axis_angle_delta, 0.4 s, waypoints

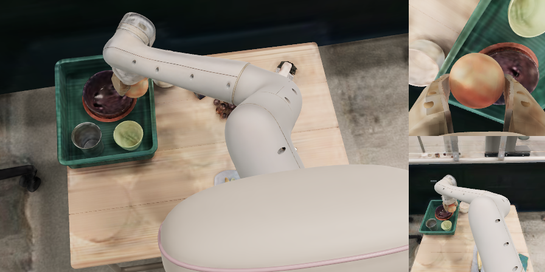R 748 159 141, 16 8 -98, -47 88 0, 79. Camera 54 110 1362, 38 -8 -92, -20 -98 0

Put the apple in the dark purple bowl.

position: 2.0 6.2 -0.7; rotation: 0.16 0.83 0.53 0.3; gripper: 3.9
